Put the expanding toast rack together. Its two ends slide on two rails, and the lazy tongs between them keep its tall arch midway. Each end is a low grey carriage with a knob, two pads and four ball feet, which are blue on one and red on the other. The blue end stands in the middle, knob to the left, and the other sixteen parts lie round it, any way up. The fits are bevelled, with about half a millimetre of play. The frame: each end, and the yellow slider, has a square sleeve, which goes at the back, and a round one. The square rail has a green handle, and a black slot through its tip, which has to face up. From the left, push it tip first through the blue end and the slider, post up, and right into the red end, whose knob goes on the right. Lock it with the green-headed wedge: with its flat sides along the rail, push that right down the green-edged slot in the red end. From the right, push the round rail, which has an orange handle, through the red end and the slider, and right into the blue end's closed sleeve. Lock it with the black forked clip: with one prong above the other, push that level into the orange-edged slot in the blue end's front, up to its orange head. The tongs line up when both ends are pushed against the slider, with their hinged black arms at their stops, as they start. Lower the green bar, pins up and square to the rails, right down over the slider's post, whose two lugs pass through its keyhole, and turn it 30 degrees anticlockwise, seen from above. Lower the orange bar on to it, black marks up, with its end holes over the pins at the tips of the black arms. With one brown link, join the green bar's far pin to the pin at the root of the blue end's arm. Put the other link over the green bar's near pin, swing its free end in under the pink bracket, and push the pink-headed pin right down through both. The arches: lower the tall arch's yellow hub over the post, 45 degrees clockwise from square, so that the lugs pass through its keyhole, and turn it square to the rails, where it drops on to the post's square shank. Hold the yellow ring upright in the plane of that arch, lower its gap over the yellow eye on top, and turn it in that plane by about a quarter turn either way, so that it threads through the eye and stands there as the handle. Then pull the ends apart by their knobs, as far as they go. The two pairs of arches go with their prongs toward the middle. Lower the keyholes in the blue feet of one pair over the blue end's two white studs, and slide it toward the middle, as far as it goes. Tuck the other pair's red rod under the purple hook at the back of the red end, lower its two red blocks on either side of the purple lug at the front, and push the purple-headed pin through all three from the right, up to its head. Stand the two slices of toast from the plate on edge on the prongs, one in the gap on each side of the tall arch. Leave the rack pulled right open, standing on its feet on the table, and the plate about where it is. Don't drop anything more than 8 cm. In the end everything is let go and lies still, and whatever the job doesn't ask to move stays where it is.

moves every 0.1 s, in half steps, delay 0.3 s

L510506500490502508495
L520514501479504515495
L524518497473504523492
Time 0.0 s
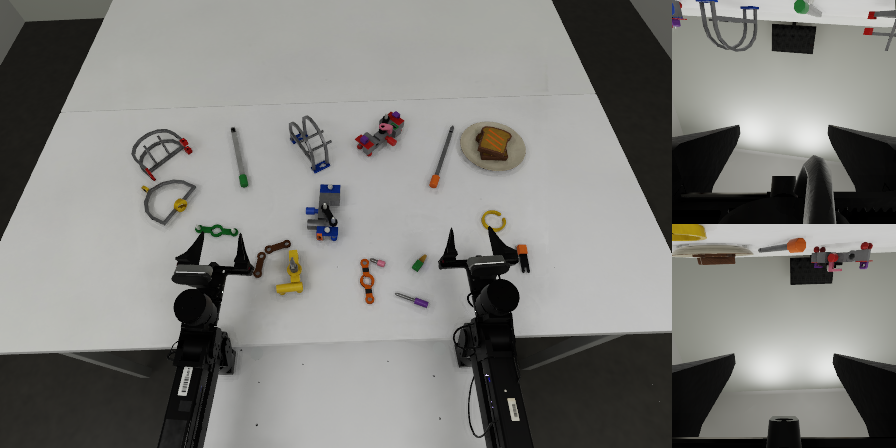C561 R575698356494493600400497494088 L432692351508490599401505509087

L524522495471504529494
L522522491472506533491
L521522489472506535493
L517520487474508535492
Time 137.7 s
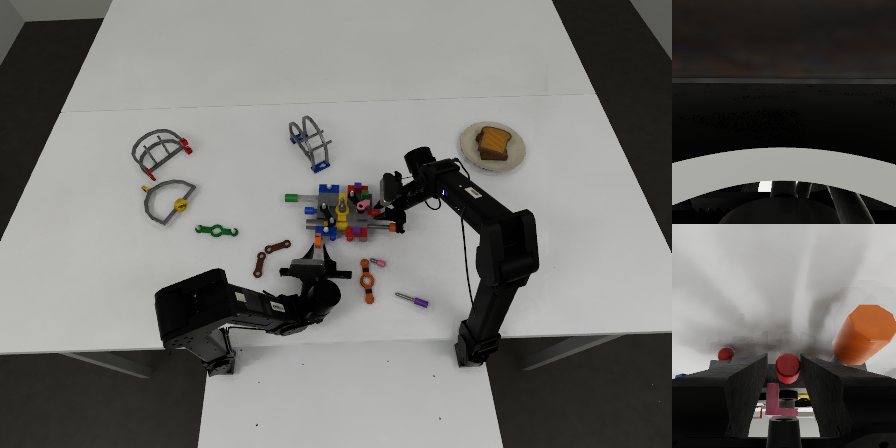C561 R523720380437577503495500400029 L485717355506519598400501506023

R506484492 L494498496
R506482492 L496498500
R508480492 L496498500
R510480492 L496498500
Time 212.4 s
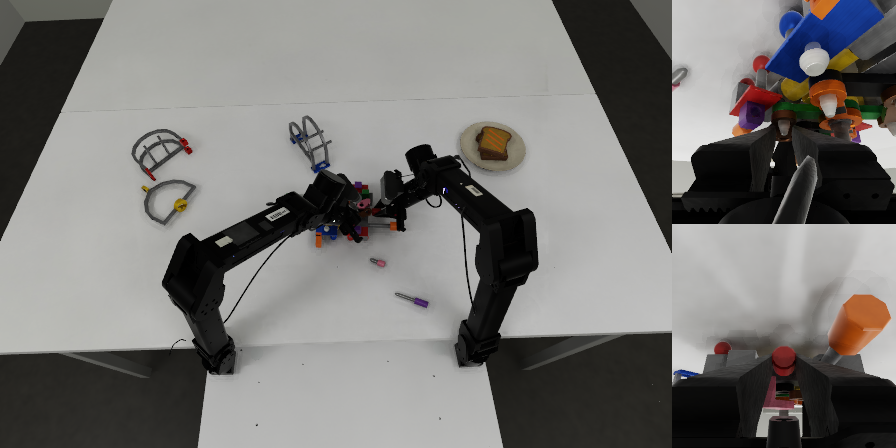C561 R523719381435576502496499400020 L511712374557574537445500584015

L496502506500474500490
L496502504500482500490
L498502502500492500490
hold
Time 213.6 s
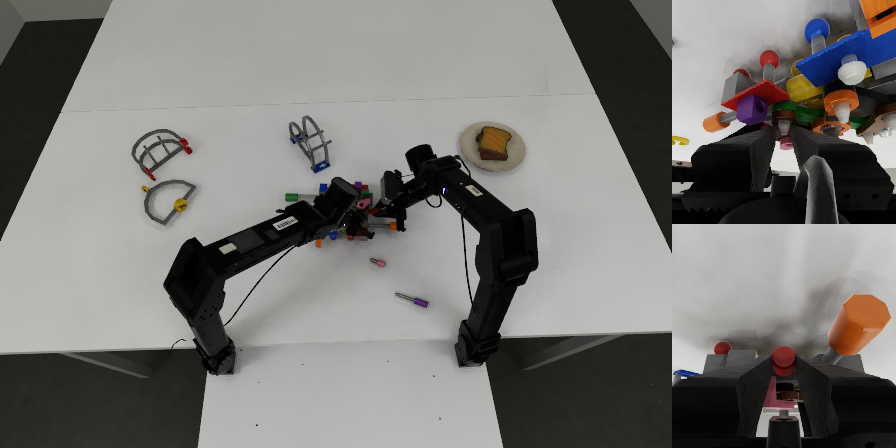C561 R523719381435576502496499400020 L509712375541574553421500561015

L498502502500492500490
hold
hold
hold
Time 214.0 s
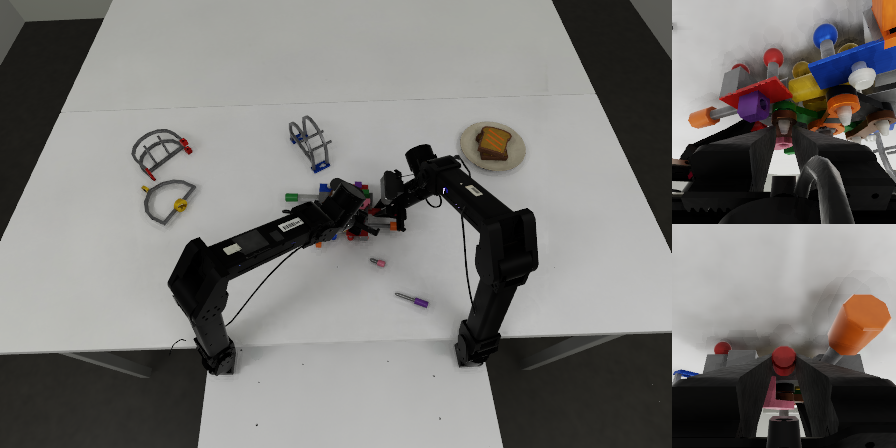C561 R523719381435576502496499400020 L509712376535575557414501551015

hold
L500502500500500502514
L500502500500500502511
L500502500500500502508
hold
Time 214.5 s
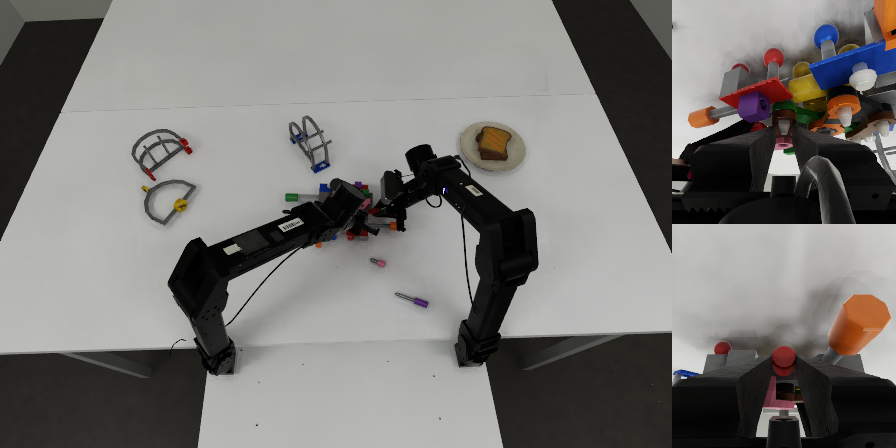C561 R523719381435576502496499400020 L509712376534575557414501551017

hold
hold
R500500500500500500514 L494490492
R500500500500500500510 L489478483
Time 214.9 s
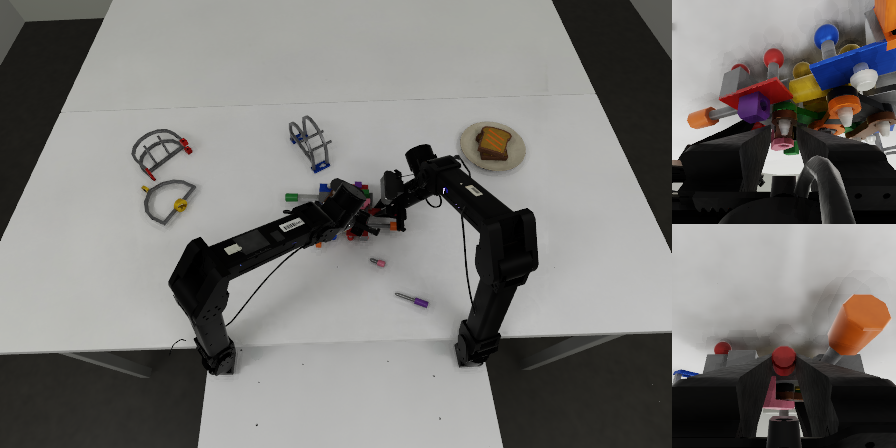C561 R523719381435576502496499400020 L509712376534575557414500551025

R508488498500500500507 L485468477
R514470497 L485470475
R514468499 L489486483
R510472498504498504500 L494496492
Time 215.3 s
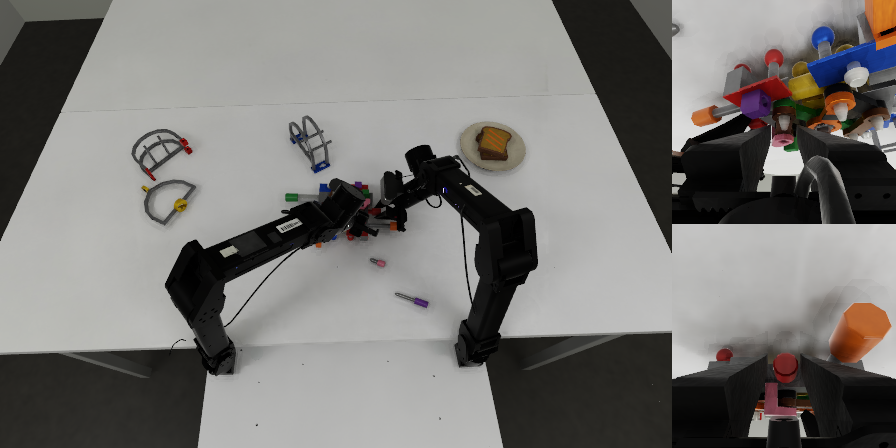C561 R524720381438578502495498400029 L508708373534575557414500551025

R506476496504496504500 L496502498
R504474498504496506500
R504474500504496506500
R500480498504498506500
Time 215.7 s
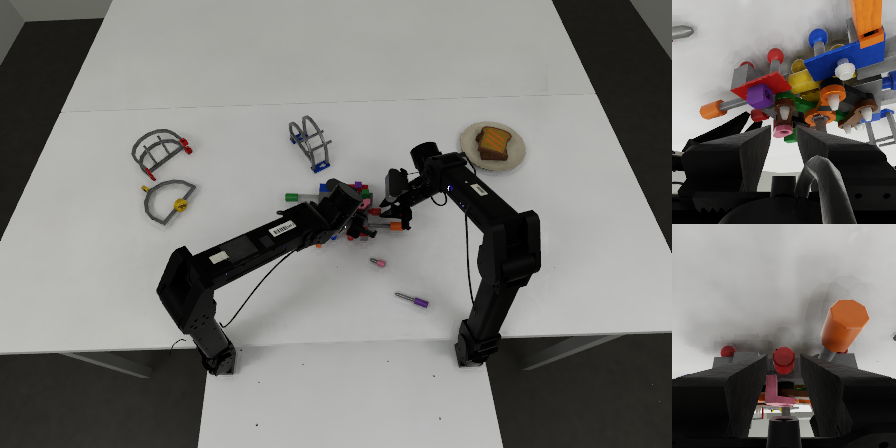C561 R527717380438578502494497400029 L507706371534575557414500551025

R498484500504498504500
R496488500504498504500
R496490500502498504500
R496490500502498504500
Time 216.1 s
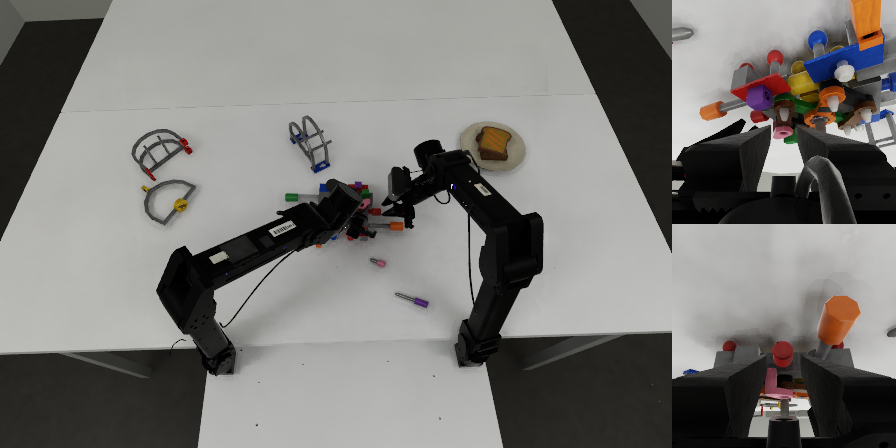C561 R528715380438578502494498400029 L506707371534575557414500551025

R496490500504496504500
R496490500
R496492500
R498496500
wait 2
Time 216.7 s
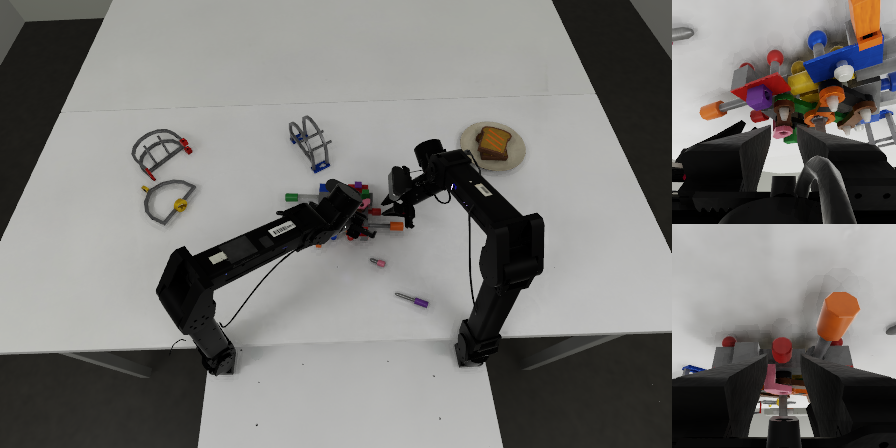C561 R527714380436577502496499400029 L506707371534575557414500551025

hold
R495488476502504496500 L482480509500496500500
R488478451506508490500 L463458518498494498500
R489478437511514488500 L451448520498492498500
R495486438511516488500 L447452513496492498500
R503494440512520491500 L444462507494494500500
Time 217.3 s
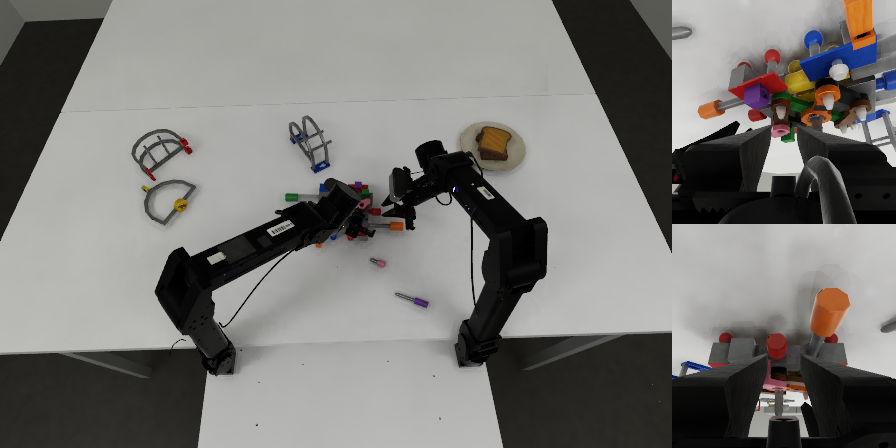C561 R526711373438578506494503400029 L502701374532575558412501547025

R505498440514522493500 L441466509494494500500
R507508440514524495500 L440470507496492498500
R509514444516526497500 L438474505496492498500
R513522447516526501500 L434476503496492498500
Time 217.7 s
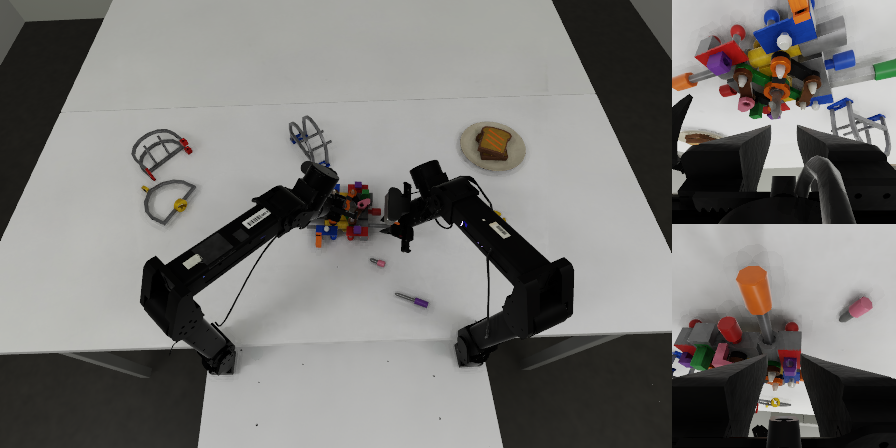C561 R526709361443580517487511401029 L491694377529575559409503541025

R514526453518528505500 L434482503494494498500
R516534459518528509500 L432486501496494498500
R516538467517528511500 L432490499496492498500
R509520488512520509500 L432492493496492498500
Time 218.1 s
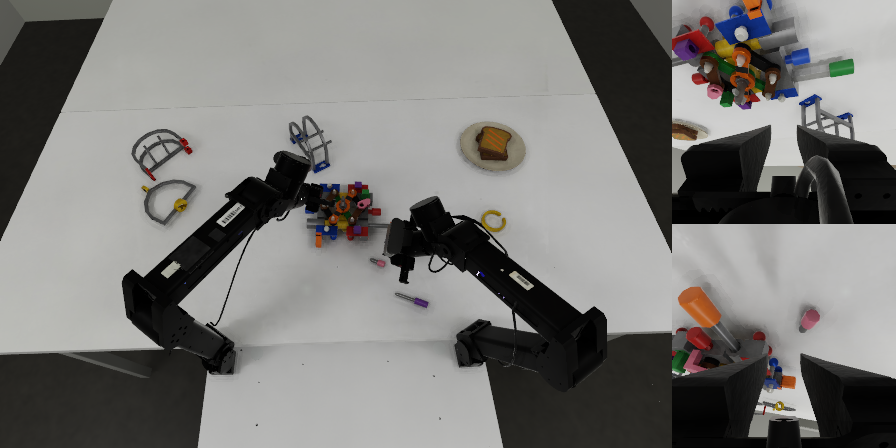C561 R528713347446578531474520405029 L478689378527576559406506534025

R504500506508512506500 L432494489496492498500
R499492512506506504500 L433494485496492496500
R502496508504506500500 L435494485496490496500
R502498508 L435496481496490496500
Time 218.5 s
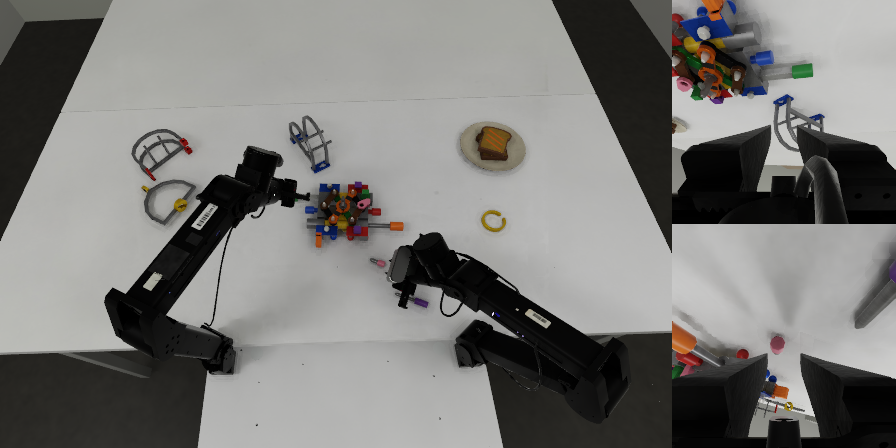C561 R529718342446573541465525410029 L463687378523576560404508526025

R504498508 L435496477496490496500
R502498506 L437496471498490494500
L439496469498490494500
L440498467498490494500
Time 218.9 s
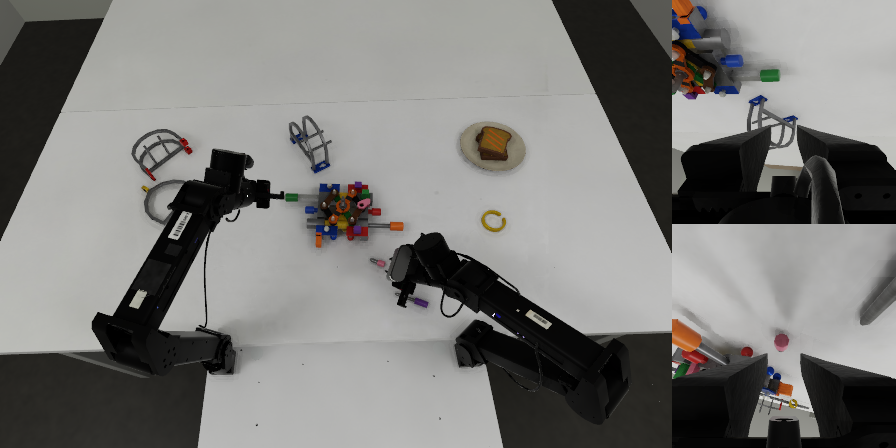C561 R529718343447573543463526411029 L449685375519577561402511516025

L442500465498490494500
L469500476
L475500477500496496500
L471500473500496496500
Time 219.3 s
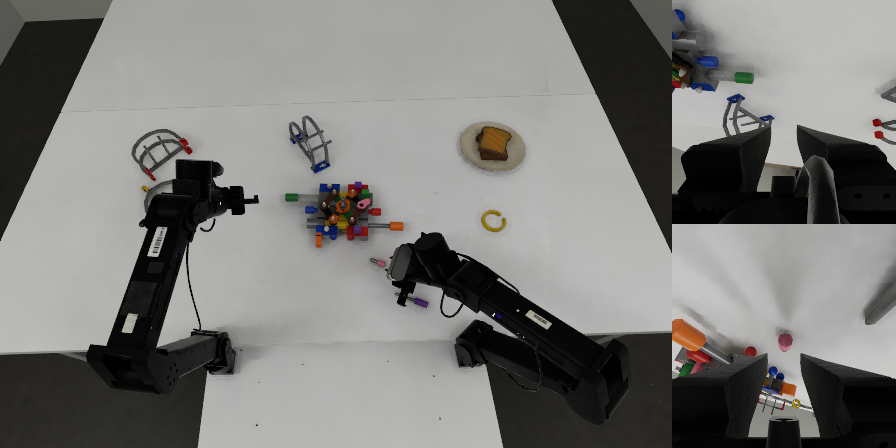C561 R529718343447572544462526411029 L435684369515576563401515505025

L469498472500494496500
L487500483
L491502486500500496500
L489500483500498496500
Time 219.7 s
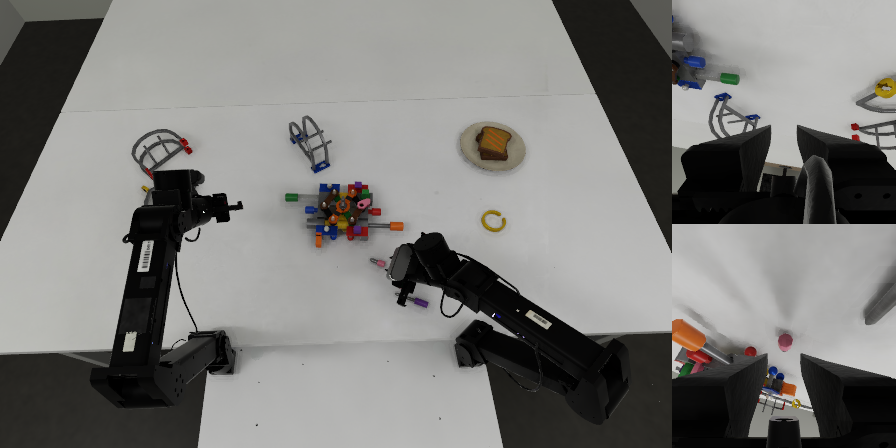C561 R529718343447572544462526411029 L429684364513576564402517500025

L489500483
L493500486500500498500
L495500488500500498500
L495500488502498498500
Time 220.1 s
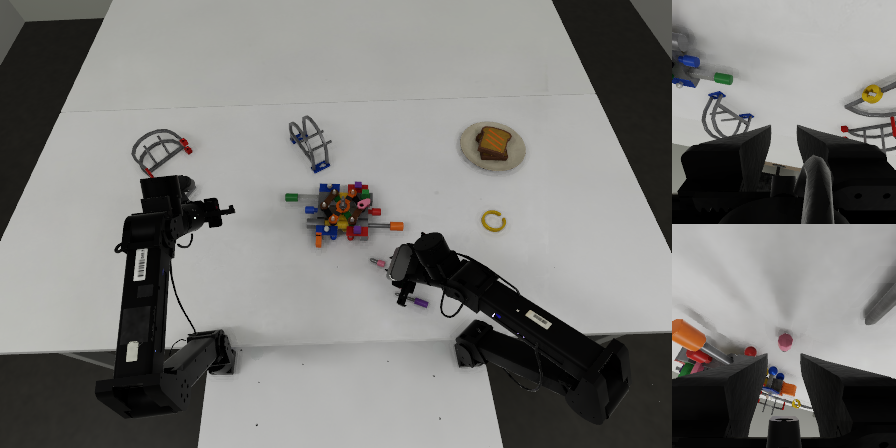C561 R529718343447572544462526411029 L426684361512576564402519497025

L493500488
L492500490500500498500
L500500494
L504500496
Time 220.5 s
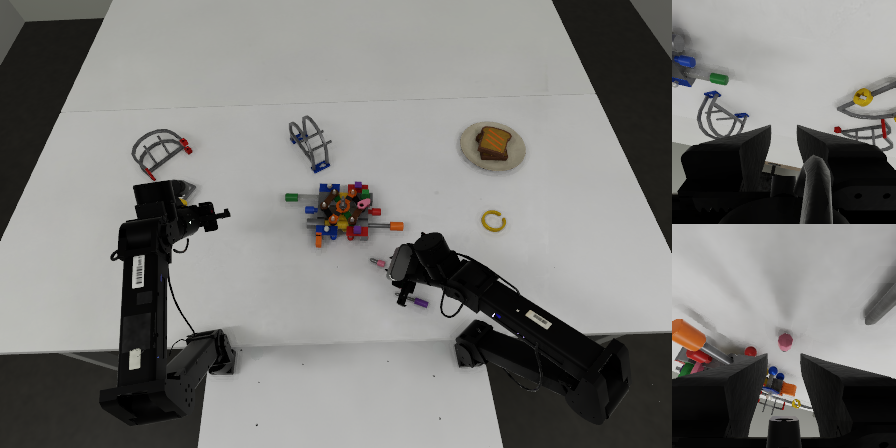C561 R529718343447572544462526411029 L423685359511575565402520494025

L506498498
L506498498
L506498500
L506498500
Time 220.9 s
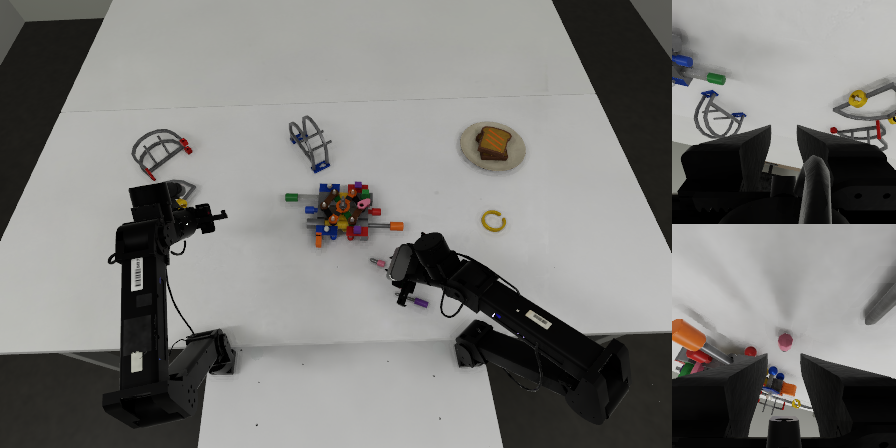C561 R529718343447572544462526411029 L423685359511576565402520493025

L504498500
hold
hold
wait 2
R492510506
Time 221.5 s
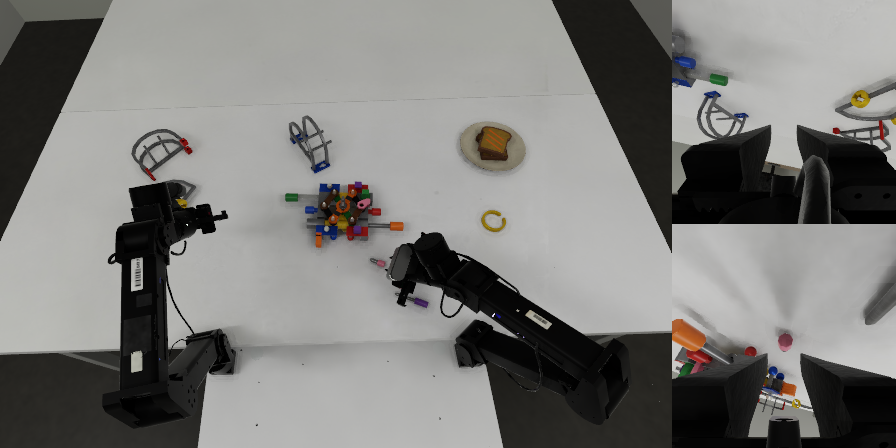C561 R529718343447572544462526411029 L424685359512575565402520495025

R483520511
R481520513
R483516513
R485512511
R488512509
R494506506
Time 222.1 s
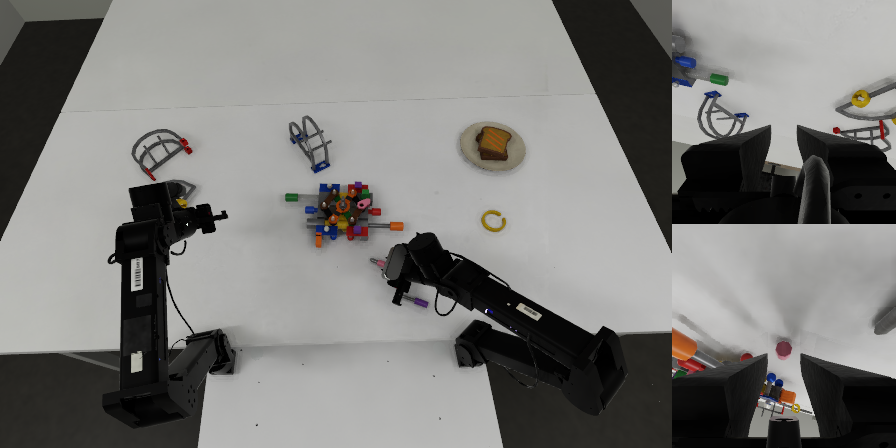C561 R526722345447573544462526411029 L424685359512575565402520495025

hold
R498498500500500502471
R498500500500500500471
R500500500500500500486
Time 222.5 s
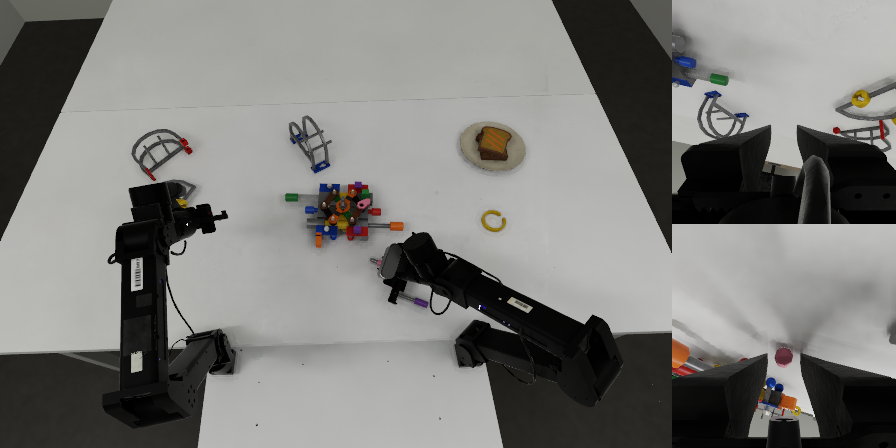C561 R525724346447573544462526411022 L424685359512575565402520495025

R500500500500500500486
R500500500500500500486
R500480500
R500460500
R500448500
R502450498
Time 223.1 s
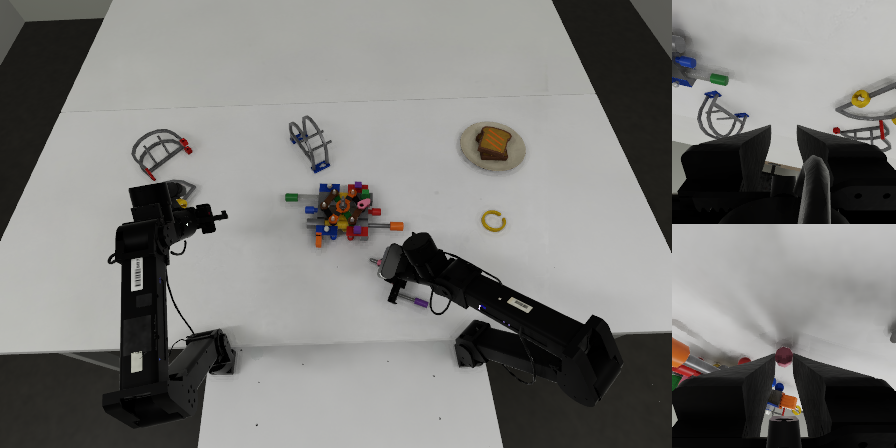C561 R525723346447573544462526411015 L424685359512575565402520495025

R502474496
R502494496
R502502496
hold
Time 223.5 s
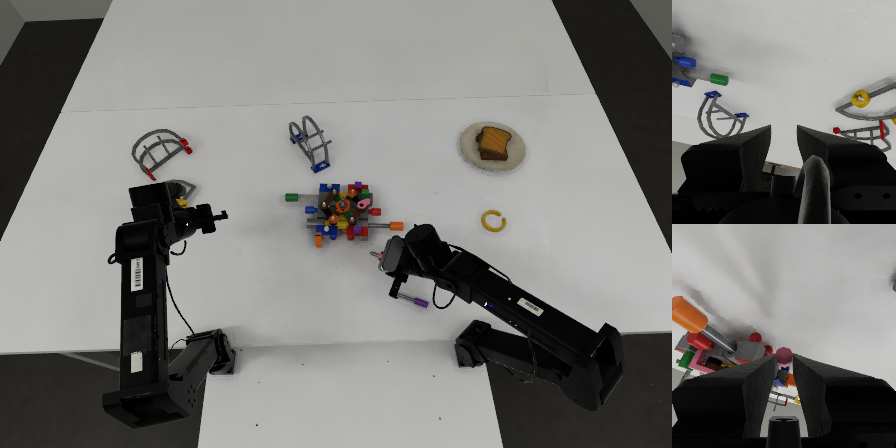C561 R525713346446572545462526411015 L424685359512575565402520495025

hold
hold
hold
hold
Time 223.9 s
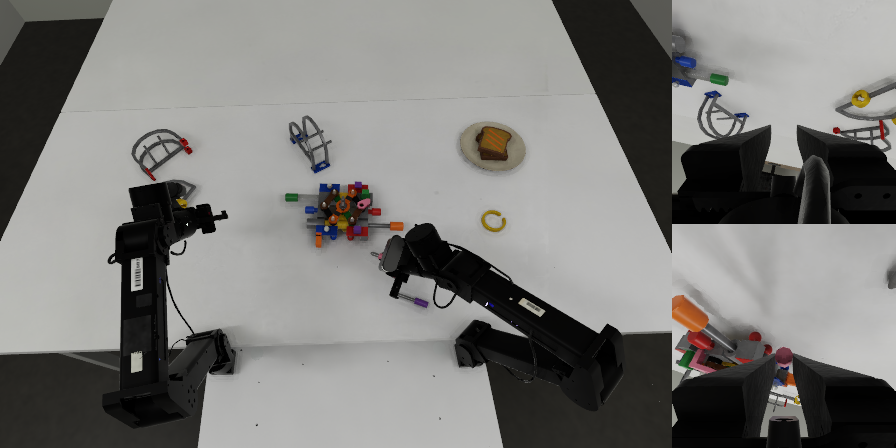C561 R525714346447573544462526411015 L424685359512575565402520495025

hold
R496494504490508504490
R494490508482516509490
R491488512473522513490
R490488510469524513490
R490486510467526514490
R490488510467526514490
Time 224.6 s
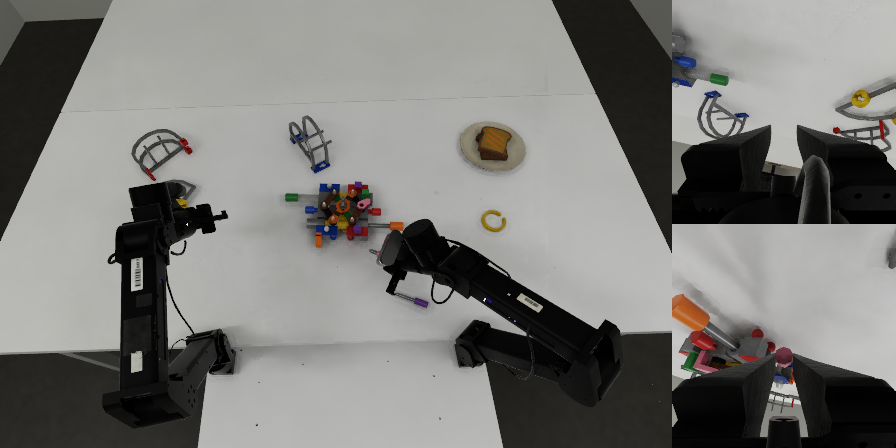C561 R523712348448575541452514413015 L424685359512575565402520495025

R492490510467526512490
R492490510467526512490
R492490510467528512490
R489490512467528512490
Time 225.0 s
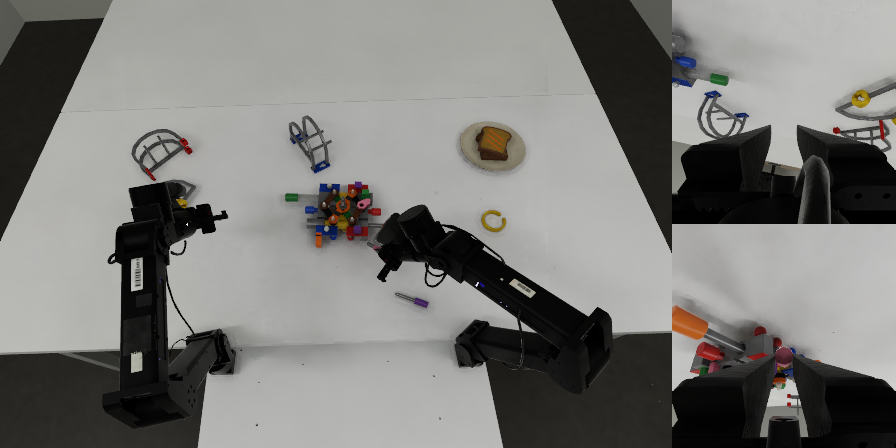C561 R521709351448578535437493422015 L424685359512575565402520495025

R491492512467528510490
R491492512467528510490
R491492512467528510490
R491492512467528510490
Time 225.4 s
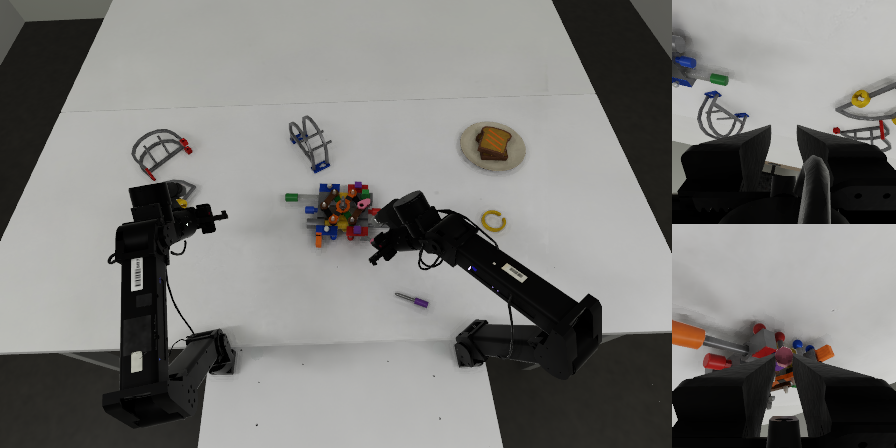C561 R519706353448580529426474438015 L424685359512575565402520495025

R493494512467528510490
R493494514468528508490
R493494514468528508490
R493496514468528508490
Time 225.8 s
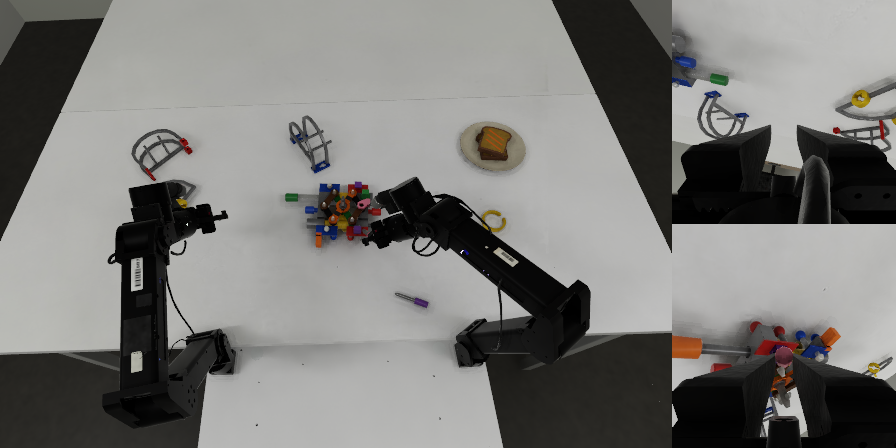C561 R517704356447582522418459460015 L424685359512575565402520495025

R495496514468530506490
R495496514468530506490
R495496514468530506490
R495498514468528506490
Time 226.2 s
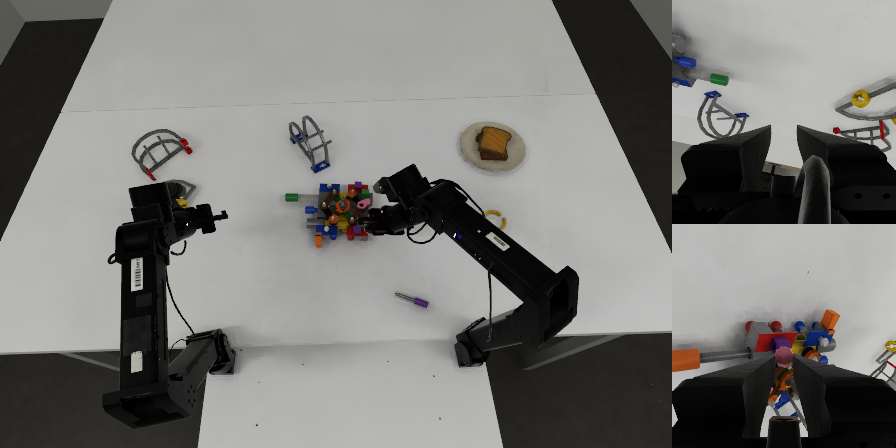C561 R516702359447583517416450481015 L424685359512575565402520495025

R495498514468528504490
R497498514466530504490
R497500514466530504490
R497500516468530504490
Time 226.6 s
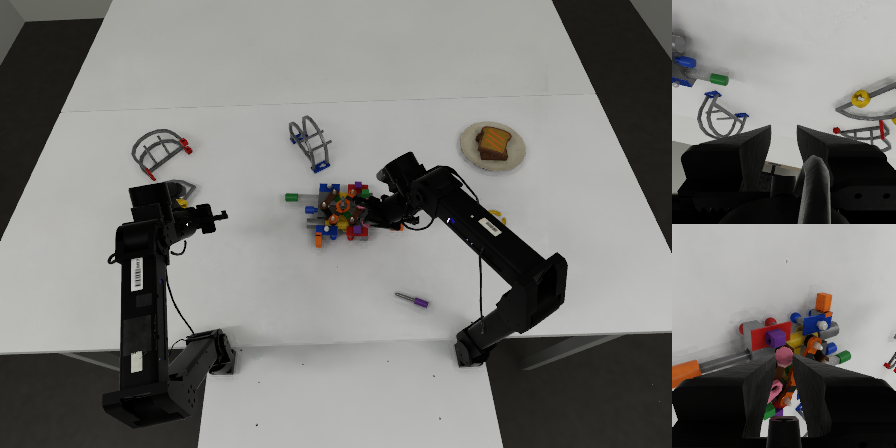C561 R514700363446583510417445512015 L424685359512575565402520495025

R497500516468530504490
R499500516468530504490
R499502514466530502490
R499504514466528502490
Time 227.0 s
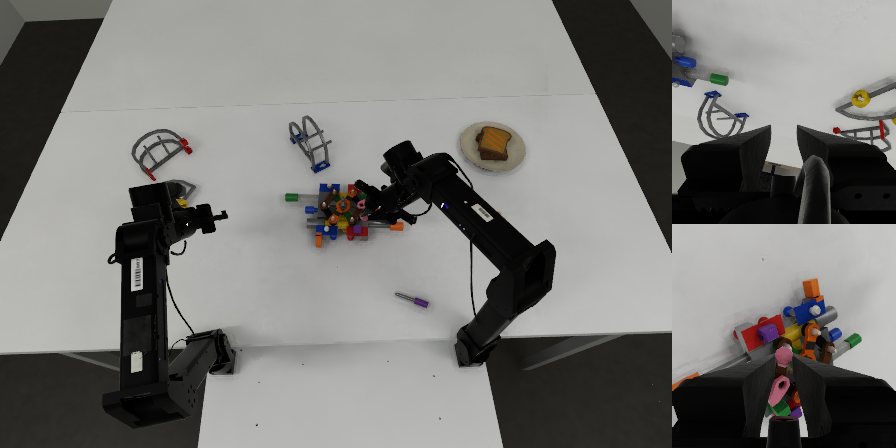C561 R513699367444583505424447538015 L424685359512575565402520495025

R499504514466528502490
R501504514466530502490
R501504514466530500490
R501504514464530500490
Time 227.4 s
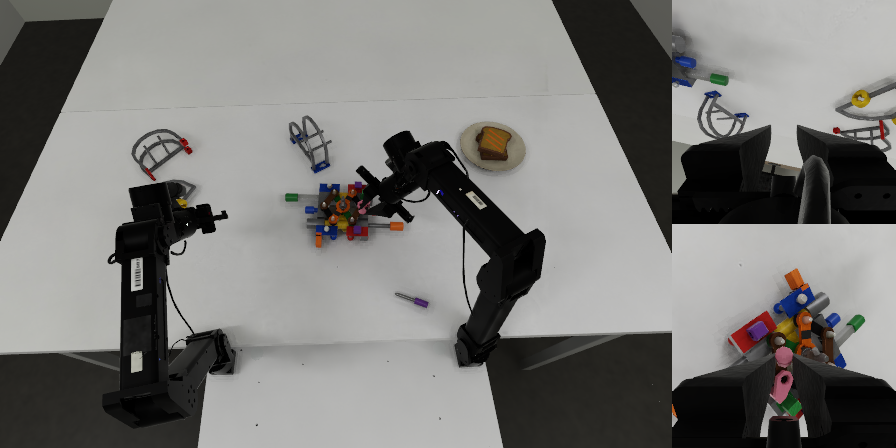C561 R512698371442582499435454561015 L424685359512575565402520495025

R501506514464530500490
R501506514464530500490
R501506514464528500490
R503508512464528500490
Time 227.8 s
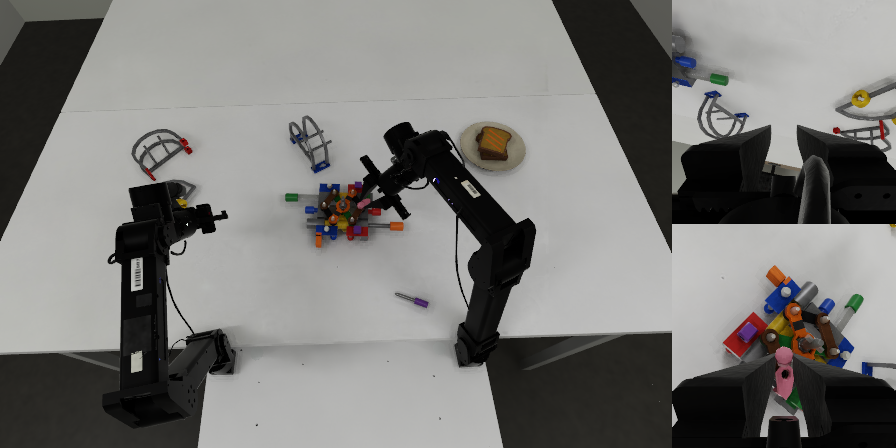C561 R512697374441581495447466578015 L424685359512575565402520495025

R504508504474518499490
R504508504478516499490
R504508508476520499490
R504510506476518499490
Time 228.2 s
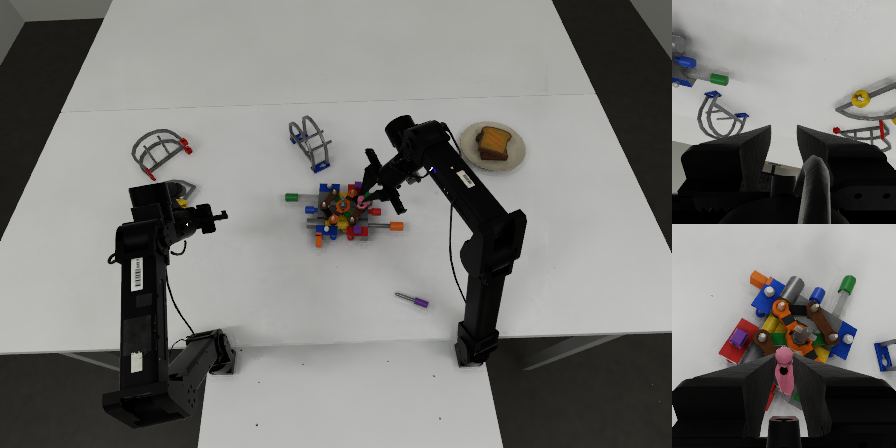C561 R512697378439579491462481591015 L424685359512575565402520495025

R504510508474518499490
R504508508472520501490
R504510502478514499490
R504508498486506499490
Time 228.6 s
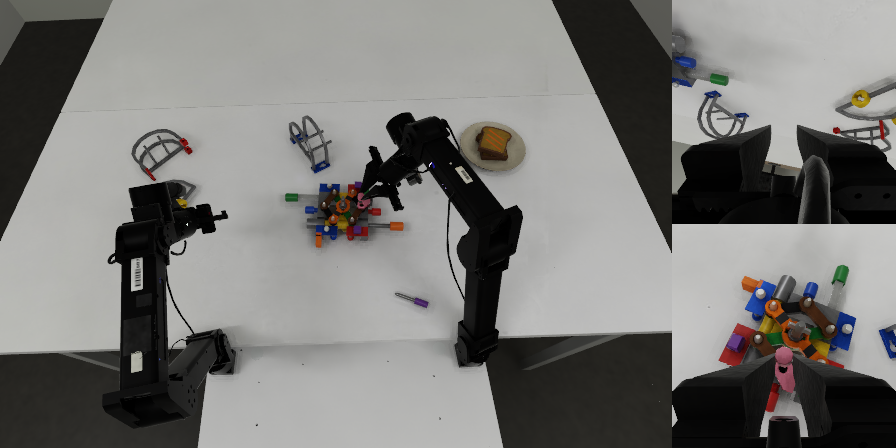C561 R512697380438577489472491595015 L424685359512575565402520495025

R504508496492502498490
R502508496494502498490
R502508496
R504510496
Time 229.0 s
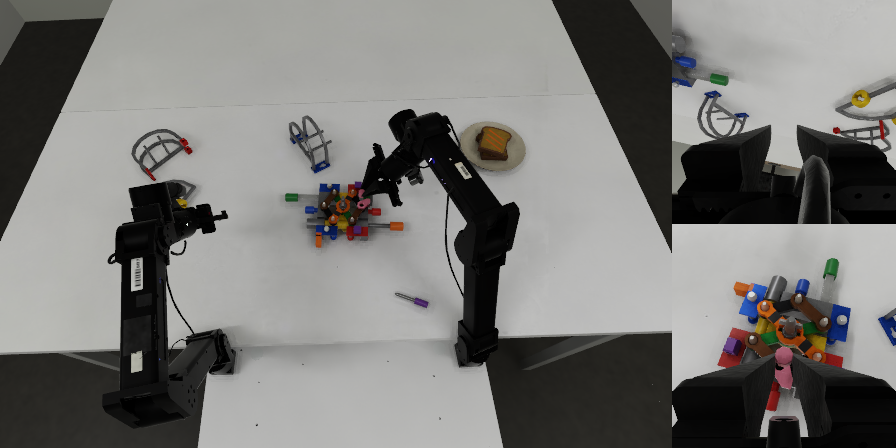C561 R512697382436576488478497598015 L424685359512575565402520495025

R504508496
R502506498
hold
hold
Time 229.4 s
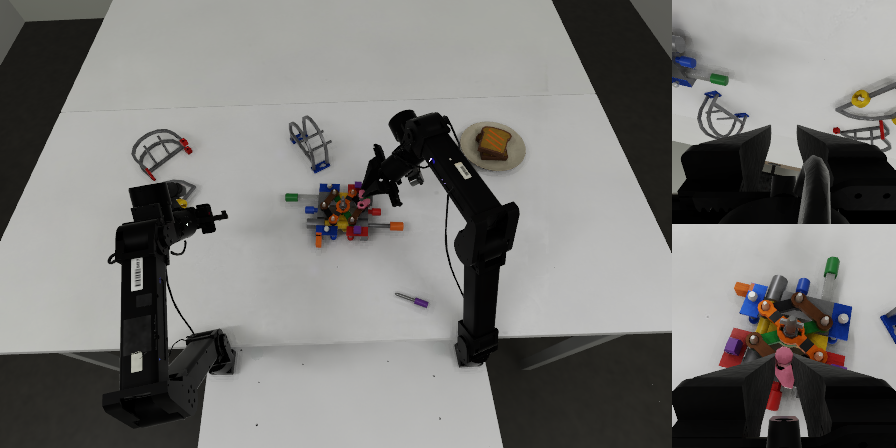C561 R513698382437576487479499598015 L424685359512575565402520495025

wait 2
R500510498
R502518498
R500514502
R500504504
R500504502
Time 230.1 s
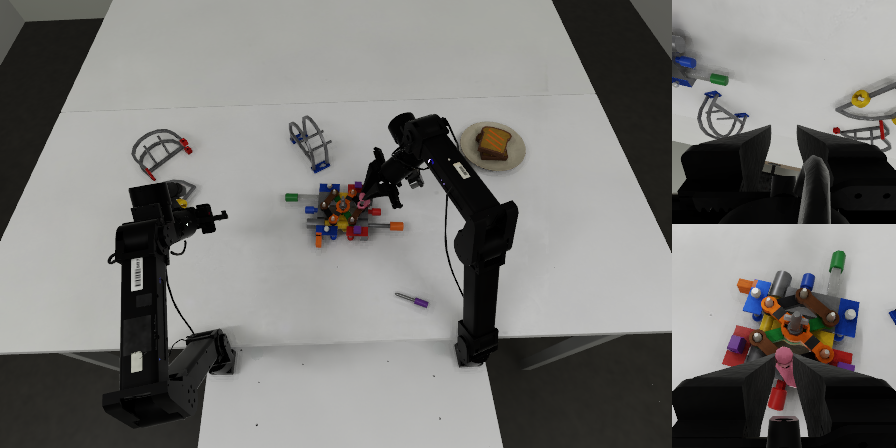C561 R513702381438577485479502598015 L424685359512575565402520495025

R500506500
R500508500
R500506502
R500508502
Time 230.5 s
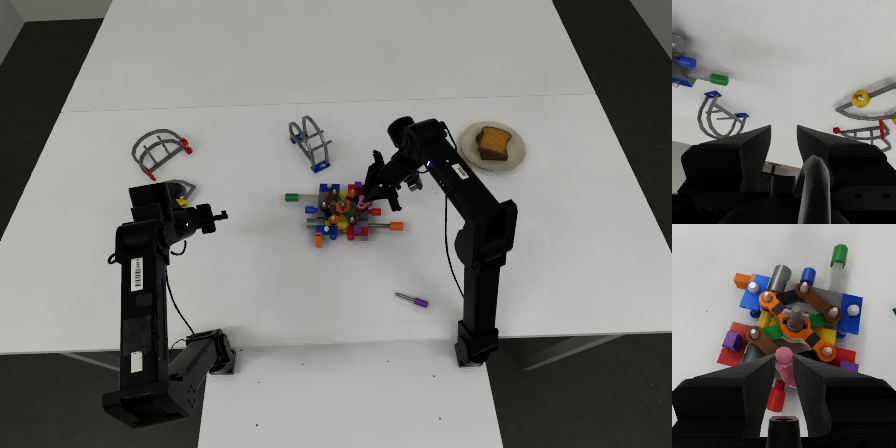C561 R513704381437577486479501598015 L424685359512575565402520495025

R500510500
R500506500
R500504502
R500506502
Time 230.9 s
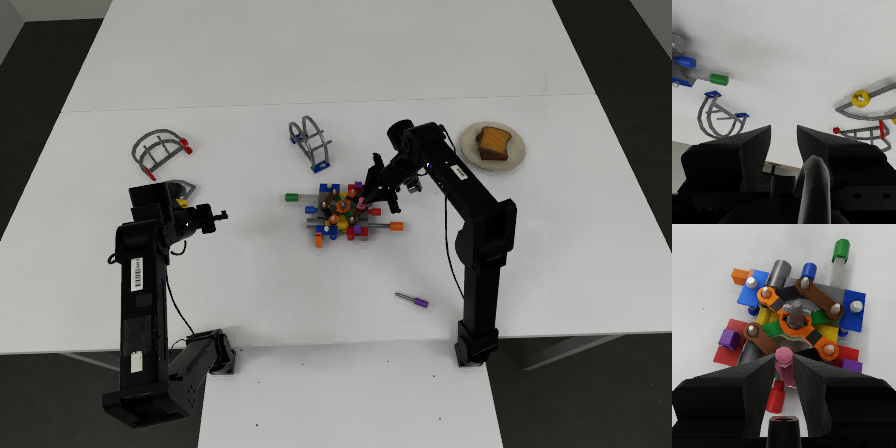C561 R513706381437577486479501598015 L424685359512575565402520495025

R500508500
R500506500
R502506500
R502506500
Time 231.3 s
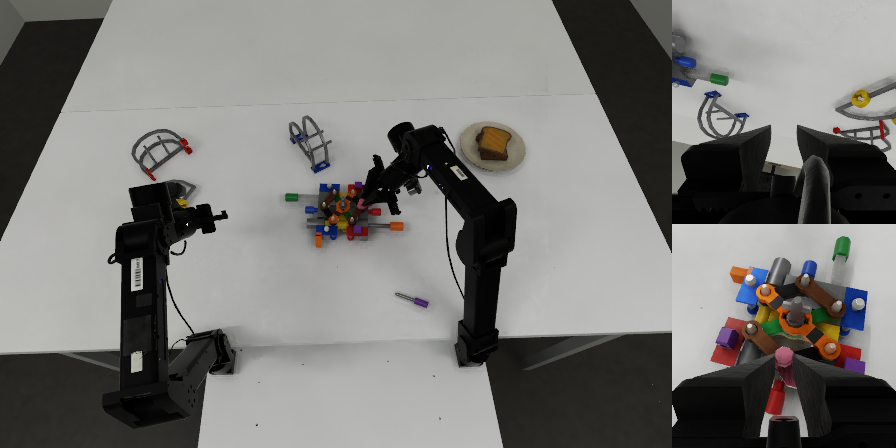C561 R513707381436575486479500598015 L424685359512575565402520495025

R502506500
R502506500
R502506500
R502506500
R502506500
R502504500
R502504500
R502504500
R502504500
R502504500
R500502500500500500514
R500500500500500500510
R508486502500500500507
R518472507
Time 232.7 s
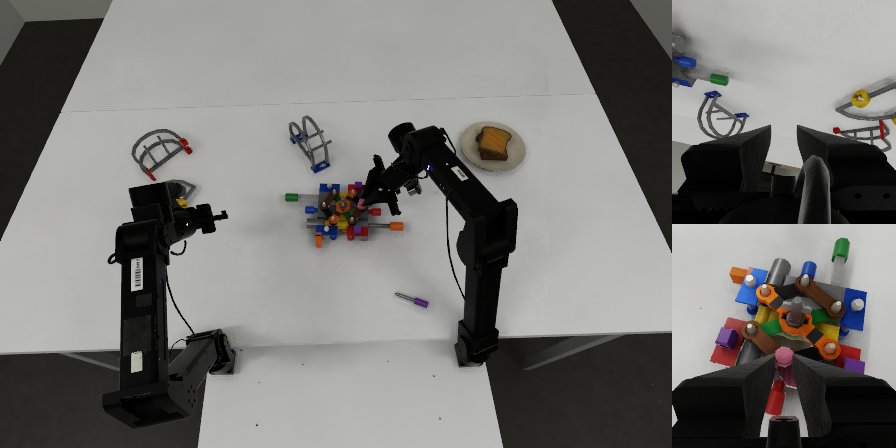C561 R513707381436576486479500598017 L424685359512575565402520495025

R522462505
R520452503500500508500
R508462500500498510500
R498476498500498510500
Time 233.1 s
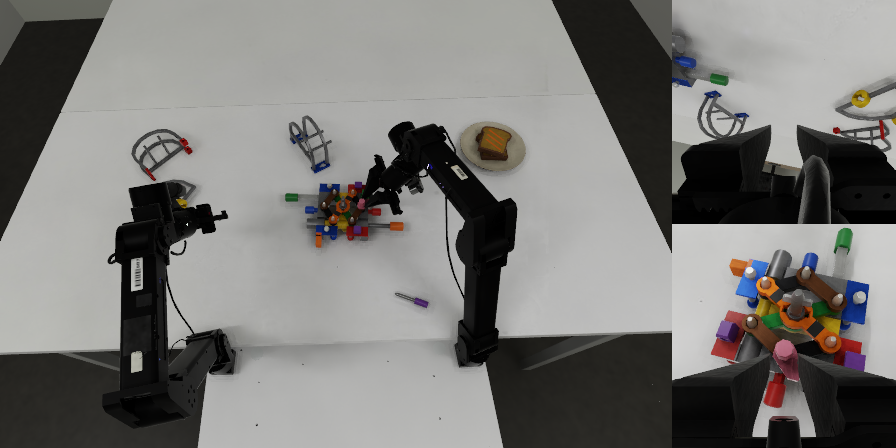C561 R516705382439578486479501598024 L424685359512575565402520495025

R492482498500500510500
R490480498502500510500
R490480500502500510500
R490476500502498510500
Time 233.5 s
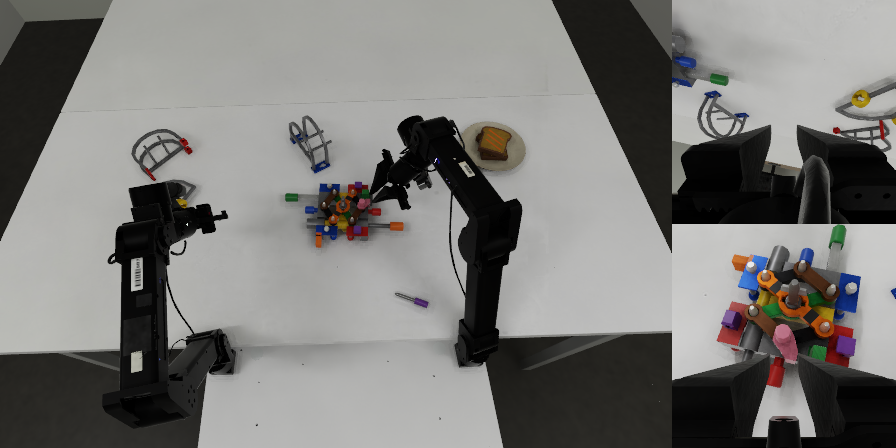C561 R519704383440578486480502598024 L424685359512575565402520495025

R492480500502500508500
R496488498
R498494498
hold
